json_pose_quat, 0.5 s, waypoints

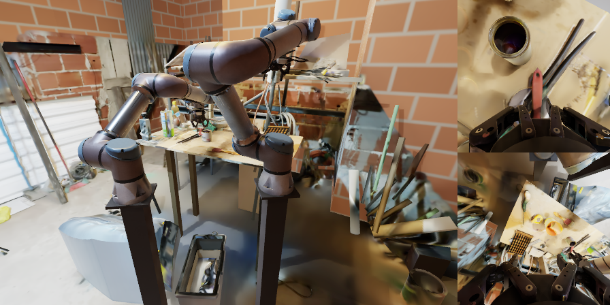R 376 -364 1341, 48 1 -88, 2 100 3, 87. L 795 41 945, 0 0 -100, 4 100 0, 44. Camera -806 -23 1443, 92 -9 -39, -10 -100 -1
{"right": {"position": [0.376, -0.364, 1.341], "rotation": [0.248, 0.013, 0.969, 0.010], "gripper": 0.087}, "left": {"position": [0.795, 0.041, 0.945], "rotation": [0.001, -0.022, -1.000, 0.001], "gripper": 0.044}}

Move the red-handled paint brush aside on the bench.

{"left": {"position": [0.795, 0.040, 0.954], "rotation": [0.000, -0.022, -1.000, 0.001], "gripper": 0.004}}
